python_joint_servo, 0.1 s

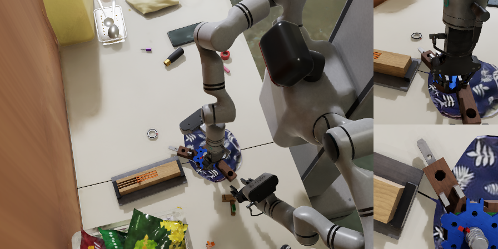R joints -72 -108 -3 -70 -66 -39 -37, 237 44 45, -2 8 -100, -87 -50 -2, 20. L joints 6 -59 141 116 76 18 -107, 184 151 103, 28 -65 -71, -92 -40 1, 37. Camera 436 542 1385, -9 -44 -89, -98 21 0
right.servo_j([-1.262, -1.884, -0.044, -1.221, -1.155, -0.685, -0.649])
right.gripper.move(0.020)
left.servo_j([0.106, -1.035, 2.464, 2.026, 1.326, 0.313, -1.863])
left.gripper.move(0.037)

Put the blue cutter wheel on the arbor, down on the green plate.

right.servo_j([-1.276, -1.877, -0.034, -1.250, -1.182, -0.699, -0.782])
right.gripper.move(0.000)
left.gripper.move(0.039)
